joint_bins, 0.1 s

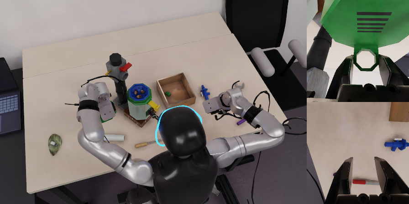R joints 9 -94 -16 -27 7 24 68, 227 -267 97, 26 6 -96, 96 2 26, 32. L joints -130 65 -116 31 14 -62 -54, 354 208 193, 42 12 -90, -20 98 3, 38. Camera -237 159 1067, 50 -15 -85, -29 -96 0

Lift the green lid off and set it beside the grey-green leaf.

96 136 149 136 150 128 126 99 145 130 128 137 150 142 152 0
